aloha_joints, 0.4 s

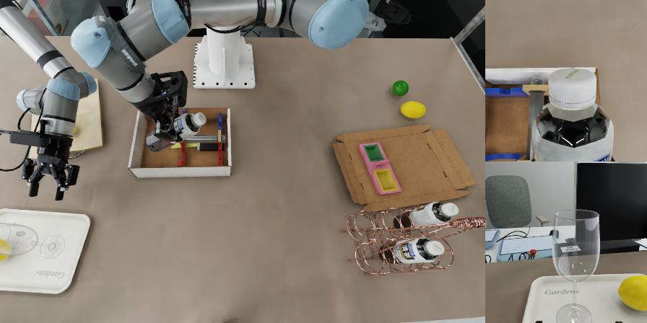R joints 36 -87 88 -31 50 69, 620 -507 124, 90 -18 -40, -20 -98 0, 70. L joints -29 -177 -53 -65 -103 -154, 466 -135 209, 1 31 -95, 100 -1 0, 63. Camera 855 -9 799, -43 7 -90, 6 100 5
[-0.502, -3.089, -0.931, -1.134, -1.801, -2.680, 0.72, 0.636, -1.519, 1.535, -0.549, 0.867, 1.199, 0.80]

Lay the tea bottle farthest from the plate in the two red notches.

[-0.512, -2.827, -1.115, -1.451, -1.910, -2.733, 0.27, 0.708, -1.401, 1.340, -0.442, 0.933, 1.160, 0.57]
